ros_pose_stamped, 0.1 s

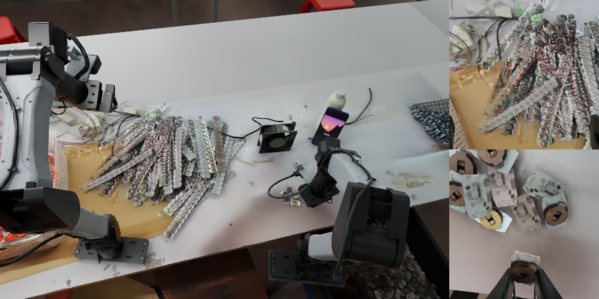R 189 -302 46, -1 0 -100, 49 -87 0, 17. L 280 321 323, 49 0 -87, 0 -100 0, 98. Camera -192 -39 842, 57 3 -82, 8 -100 3
right_pose: {position: {x: 0.1886, y: -0.3021, z: 0.0460}, orientation: {x: 0.968, y: 0.251, z: -0.007, w: 0.000}}
right_gripper: {position: 0.0170}
left_pose: {position: {x: 0.2804, y: 0.3209, z: 0.3231}, orientation: {x: -0.967, y: 0.001, z: -0.255, w: 0.000}}
left_gripper: {position: 0.0982}

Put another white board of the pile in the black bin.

right_pose: {position: {x: 0.1900, y: -0.3013, z: 0.0536}, orientation: {x: 0.967, y: 0.254, z: -0.004, w: -0.003}}
right_gripper: {position: 0.0096}
left_pose: {position: {x: 0.2804, y: 0.3207, z: 0.3231}, orientation: {x: -0.967, y: 0.001, z: -0.255, w: 0.000}}
